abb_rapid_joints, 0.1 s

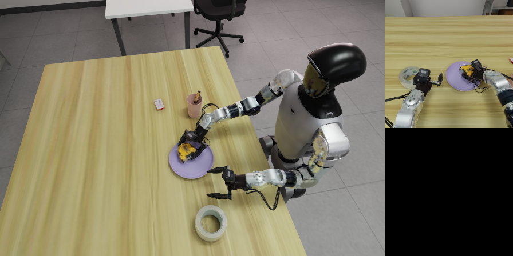R joints -39 -10 6 40 -1 28 28, 412 -78 25, 66 42 -62, -52 85 2, 84. L joints -4 7 -4 -17 -4 32 -8, 351 115 99, 93 -22 -29, 23 97 0, 84. Camera 469 428 904, -10 -58 -81, -99 16 0
T_ROB_R: MoveAbsJ [-39.4,-9.7,5.9,40.0,-0.8,28.2,27.6], vmax, fine, tool0;
T_ROB_R: g_MoveTo 84.2;
T_ROB_L: MoveAbsJ [-3.9,7.5,-3.5,-16.8,-3.8,32.2,-8.3], vmax, fine, tool0;
T_ROB_L: g_MoveTo 84.2;

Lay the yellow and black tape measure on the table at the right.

T_ROB_R: MoveAbsJ [-39.6,-9.8,6.2,40.1,-1.1,28.4,27.8], vmax, fine, tool0;
T_ROB_R: g_MoveTo 43.3;
